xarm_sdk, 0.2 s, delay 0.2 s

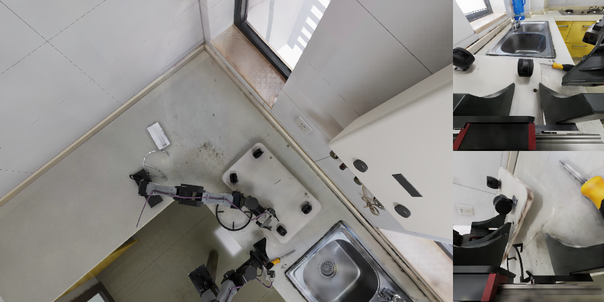R 365 -271 77, 94 1 -35, -31 -47 -83, 87. L 462 -213 101, 26 -96 -6, -97 -26 -4, 58. Camera 343 46 1491, 9 13 -99, 84 -55 0
right.set_servo_cartesian([365.4, -271.3, 77.2, -113.0, -25.8, -79.1])
right.set_gripper_position(850)
left.set_servo_cartesian([461.6, -212.6, 100.6, -149.2, -86.1, -105.9])
left.set_gripper_position(563)

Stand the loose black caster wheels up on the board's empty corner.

right.set_servo_cartesian([365.3, -271.3, 77.0, -113.1, -25.8, -79.0])
left.set_servo_cartesian([438.3, -168.4, 167.7, -114.9, -86.6, -140.9])
left.set_gripper_position(568)
